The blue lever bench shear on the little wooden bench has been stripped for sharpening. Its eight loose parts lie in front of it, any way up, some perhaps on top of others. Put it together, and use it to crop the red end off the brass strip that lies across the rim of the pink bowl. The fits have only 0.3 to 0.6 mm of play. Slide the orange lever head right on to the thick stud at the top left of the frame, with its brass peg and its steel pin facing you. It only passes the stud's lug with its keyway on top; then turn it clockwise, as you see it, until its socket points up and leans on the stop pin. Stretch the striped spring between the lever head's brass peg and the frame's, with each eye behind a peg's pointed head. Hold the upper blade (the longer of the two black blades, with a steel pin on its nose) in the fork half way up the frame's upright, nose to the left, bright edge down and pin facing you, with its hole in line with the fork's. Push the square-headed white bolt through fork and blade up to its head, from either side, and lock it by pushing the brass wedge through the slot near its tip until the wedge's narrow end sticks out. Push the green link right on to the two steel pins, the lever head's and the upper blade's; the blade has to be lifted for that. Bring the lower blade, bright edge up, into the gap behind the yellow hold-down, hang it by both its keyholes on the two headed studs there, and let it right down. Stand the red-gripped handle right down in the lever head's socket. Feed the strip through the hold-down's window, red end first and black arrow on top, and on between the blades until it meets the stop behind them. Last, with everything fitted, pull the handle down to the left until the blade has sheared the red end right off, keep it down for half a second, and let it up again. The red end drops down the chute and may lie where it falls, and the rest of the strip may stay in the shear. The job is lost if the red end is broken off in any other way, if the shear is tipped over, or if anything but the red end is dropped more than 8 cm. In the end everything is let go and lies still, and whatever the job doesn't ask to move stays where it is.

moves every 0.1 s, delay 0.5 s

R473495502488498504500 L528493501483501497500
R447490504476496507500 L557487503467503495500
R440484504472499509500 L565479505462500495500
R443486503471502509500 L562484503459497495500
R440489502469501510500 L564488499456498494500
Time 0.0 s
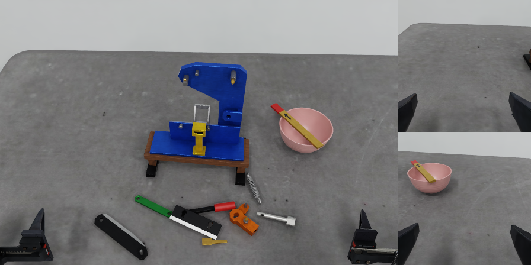C548 R577628321508528596600496493089 L423627322502526597600497499090

R439490501469501510500 L566489496455500494500
R437491499468499511500 L538496493471500496500
R436491498467498510500 L510503491487499499500
R462496496478499506500 L496504494496499502500
R489502494490500502500
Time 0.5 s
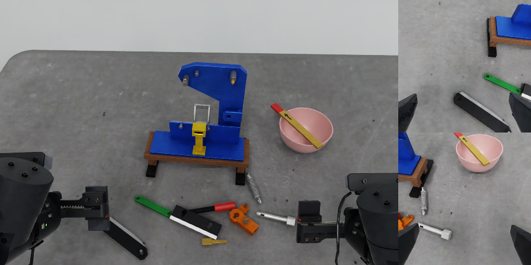C548 R550621324494564577600505503089 L453618325512572568599488496090

R503503496497501499500
hold
hold
hold
hold
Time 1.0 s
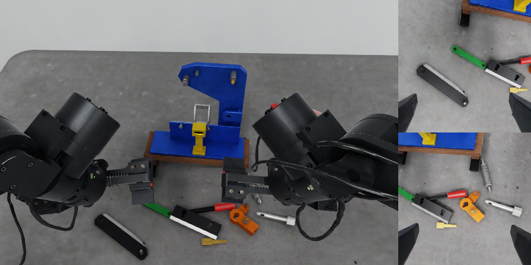C548 R524617324482589542598519502089 L466617324516589542598482501090

hold
hold
R501509502495521506491
R501518503490542512491
R501522503488554515486
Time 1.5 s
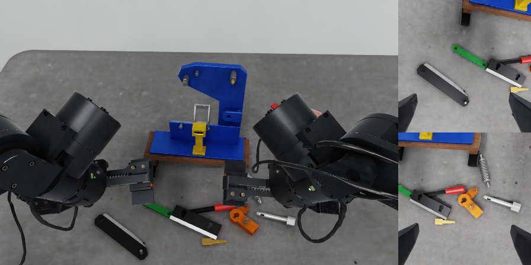C548 R524617324482589542598519501089 L466617324516590541598482501090

R501522502488557516490
R501522502488557516486
R501522502487557516490
R501523501487557516486
R500523500486557516490
R500523500486557516486
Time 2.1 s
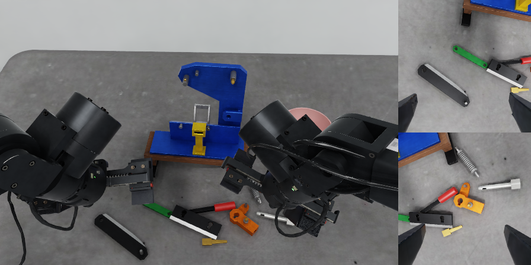C548 R524625325491593536577529444072 L465617324515590542599483501090

R499523500486557517490
R499524500486557517486
R499525499486557516490
R499516498491536510495
R499507497495515504500
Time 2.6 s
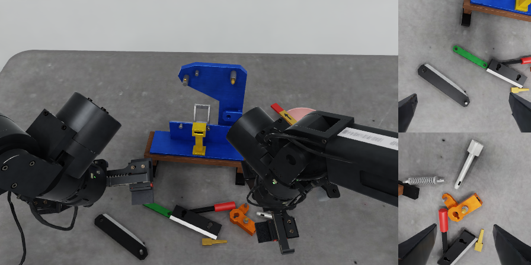C548 R525636326495597522495522403050 L465617324515590542599483501090

R499502496497504501500
R500502495
R501502495
R501502495
R501502496
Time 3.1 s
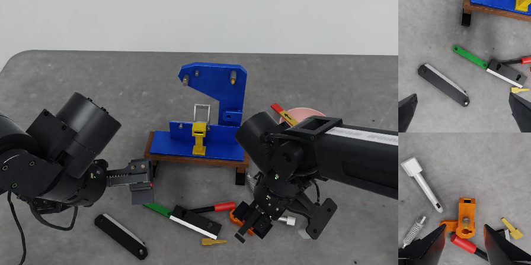C548 R524643328488598514433502426036 L465617324515590542599483501090

R501502497
R500502498
hold
hold
hold
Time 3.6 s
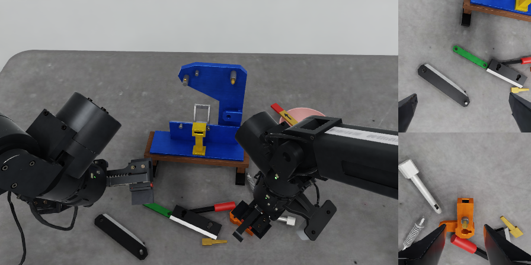C548 R524643327488598513432501427036 L465617324515590542599483501090

hold
R498516503501499501500
R496532507501499502500
R495528508
R495515509503499502500
R496506507503499502500
R498504504
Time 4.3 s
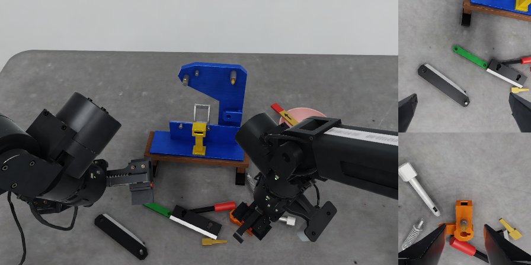C548 R524645327488599512432501427036 L465617324515590542599483501090

R499502503
R499501502
R500501502
hold
hold
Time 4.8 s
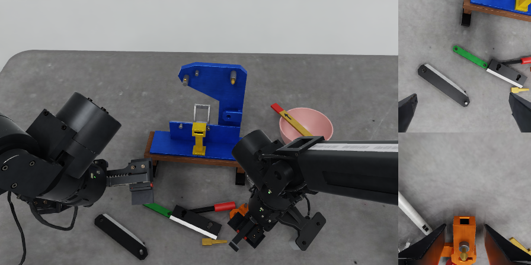C548 R523654328486598512432500426036 L465617324515590542599483501090

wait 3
R500500502
R500499502
R500499502501500500464
R500499502501500499464
R500499501500500499479
R500499500500500499481
R501499500500500500481
R500499500500500500481
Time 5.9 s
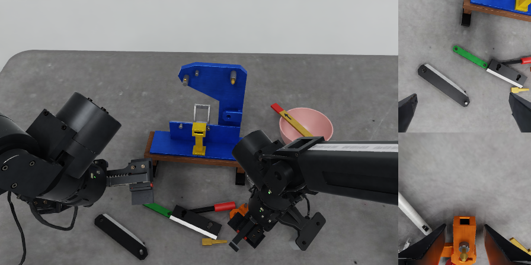C548 R523654328486598513433500426028 L465617324515590542599483501090

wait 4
R500480500 L471491507522507497500
R500460499 L442481514544514494500
R494461506511481494490 L431470522557519493494
R489475510521463488490 L436467524561523494494
R487484512526453483490 L439465520562526496493
R486482517528451482490 L448461518560526497495
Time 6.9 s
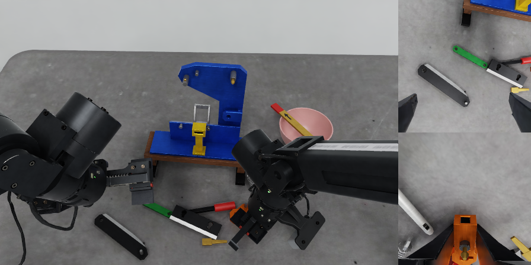C548 R523653328487598512433500426020 L461617324517586548598482497090

R491487514519469488490 L471467505544521501500
R491486515520470485490 L494474494525513505500
R488483517524463479490 L505485493510507504500
R483478520528458473490 L504497496502503500500
R483476521530458470490 L502500498
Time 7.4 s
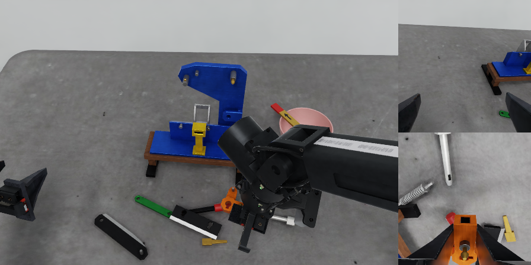C548 R518640331491594533481531407020 L424609335542517589591485460082

R484475521530460465490 L502500498
R483473522530463462490 L502501498
R482472522530467459490 L502501498
R483473521529470456490
R483471522528475453490
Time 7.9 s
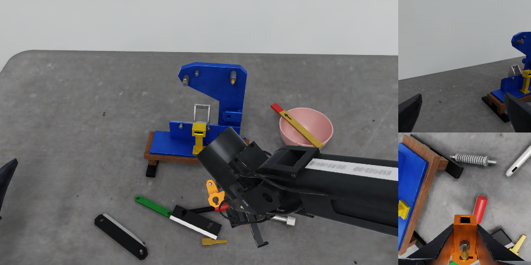C548 R513635336493583555540553425020 L422602334550500586586500450081

R482469522527479452490
R481467521525483449490
R480464521524487448490
R480464521520493446490
R481464520518497445490
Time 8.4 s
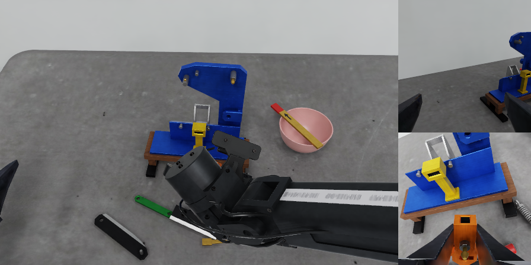C548 R503625344497553585598519492020 L422602334551499586586499449081

R481464519512502444490
R481464519508506444490
R480464518502510444490
R481466518498512444490
R491478521497508465490
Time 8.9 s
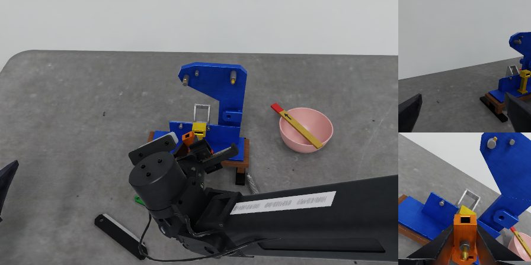C548 R494615352507524597582443508020 L422602333551499586586499449081

R501489524499504486490
R505495518
R502498508
R497498501502498502490
R496497500502498503490
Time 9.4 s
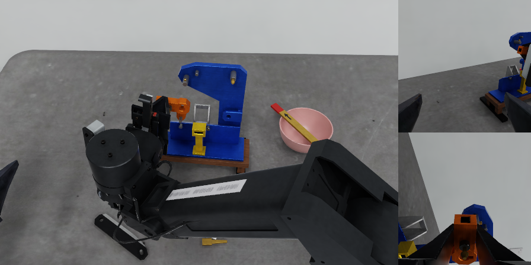C548 R483602362527502596508400500020 L422602333551499586586499449081

R497497501502499503490
R498497501502499503490
R498497500502499503490
R499498500
hold
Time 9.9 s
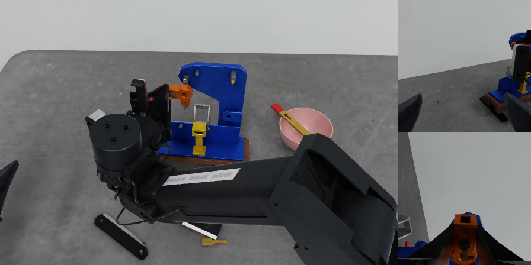C548 R485601367531500595498400501020 L422602333551499586586499449081

hold
hold
hold
R501500502
R501499505
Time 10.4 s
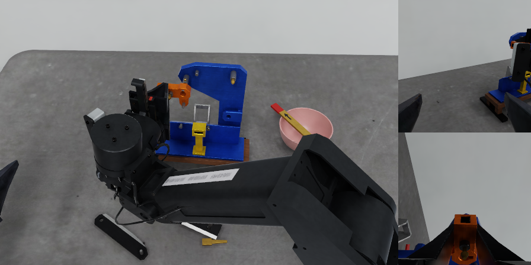C548 R484600367530500595501400499020 L422602333551499586586499449081

R502499506500500499490
R503499506
R502500504
R501500502
hold
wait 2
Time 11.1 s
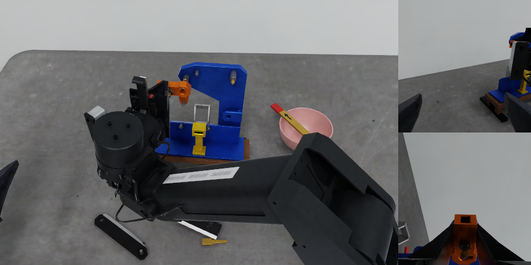C548 R485600369529499596501400499020 L422602333551499586586499449081

hold
R501500502499501498490
R501500502
R501500502
R501500504
R501500506
R501500507
R501500507
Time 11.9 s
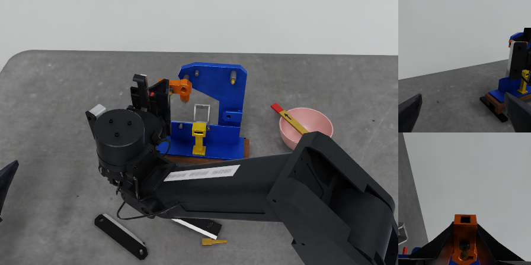C548 R485600369530499596500400499020 L422602333551499586586499449081

R501500507
R501499508
R502499508
R502500507
R501500504
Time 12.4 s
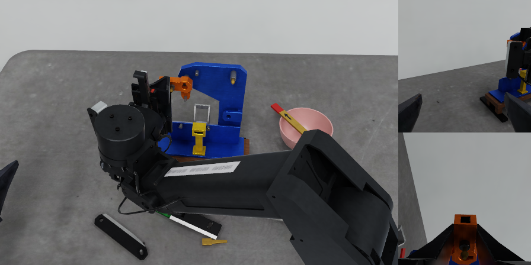C548 R485600372530499595499400500020 L422602333551499586586499449081

R501500502
hold
hold
R500500500
R499500499
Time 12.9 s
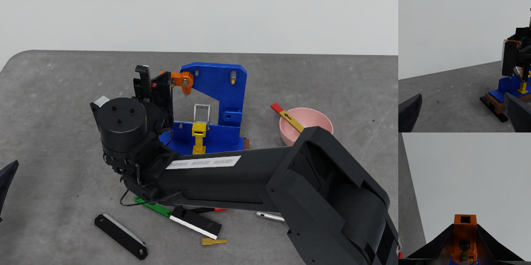C548 R485600375530500596498400500020 L422602333551499586586499449081

R500496498502500515490
R500492498504500528490
R502491499505500536490
R504491499505500538490
R505491499505499539490
R506491498505500540490
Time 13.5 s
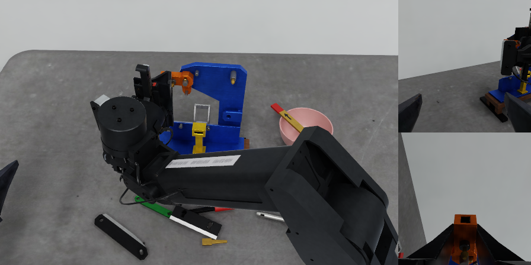C548 R485599375530500595504400499020 L422602333551499586586499449081

R507492498505500540490
R508493498505500539490
R509494498505500539490
R509495498505500539490
R510496498505501539490
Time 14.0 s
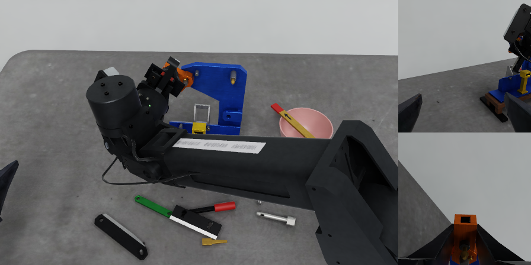C548 R487595375526511596559419493020 L422602333551499586586499449081

R510497498505501539490
R511499498505500538490
R511499498505500538490
R510501498505501538490
R510502498505501538490
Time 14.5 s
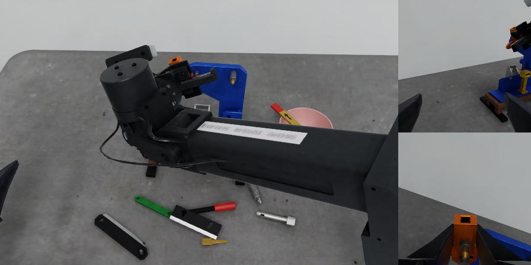C548 R491592374517518597595469489020 L422602333551499586586499449081

R507501498503500524490
R503500499501500509490
R502500499
R502500499
R502500499
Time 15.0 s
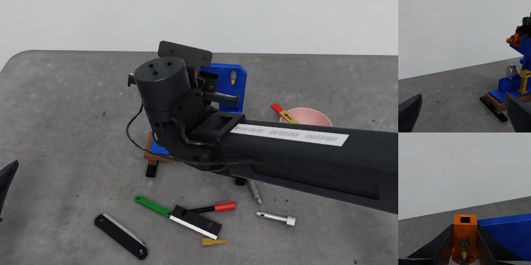C548 R495592374506518598594531489020 L422602333551499586586499449081

R502500499
hold
hold
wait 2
R501500499500501500514
R501500498500501500510
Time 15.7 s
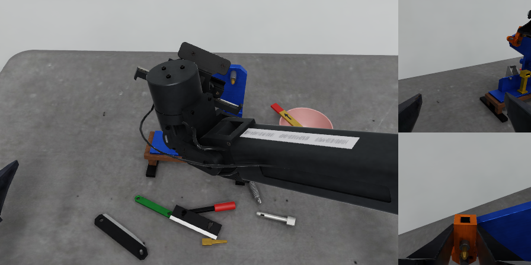C548 R496593374504517598592538490020 L422602333551499586586499449081

R500498488500501500507
R497497477
R496496472
R497496472
R511521475490494493500
R525545478480488488500
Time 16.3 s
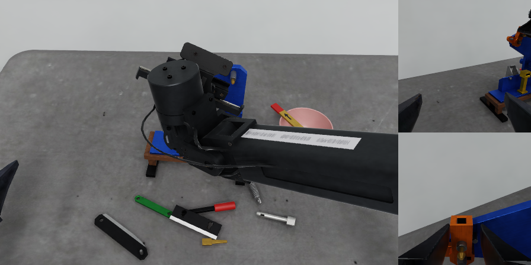C548 R497592373505517598591540489029 L422602333551499586586499449081

R531558481474484486500
R530560480473483486500
R529560478473482487500
R529559477474481486500
R529558477474481486500
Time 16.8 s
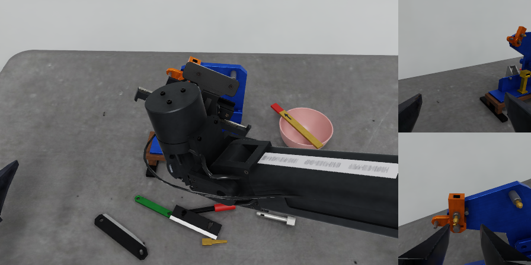C548 R501597359500527596594533491029 L422602333551499586586499449081

R529557477474481486500
R530557477474481487500
R530556476474481487500
R517536483483486492500
R503513492493492497500
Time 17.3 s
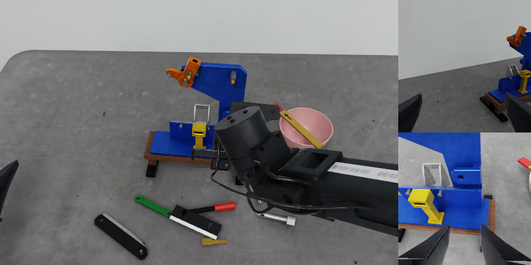C548 R518625350489566574599511505029 L422602333551499586586499449081

R496500499499496500500
R497500500
R497500500
R497500500
R497499500
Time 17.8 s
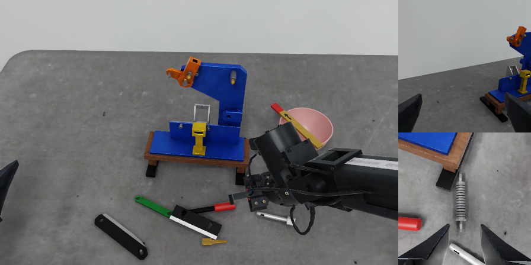C548 R530644342489587548597500522029 L422602333551499586586499449081

hold
hold
hold
hold
R498514509
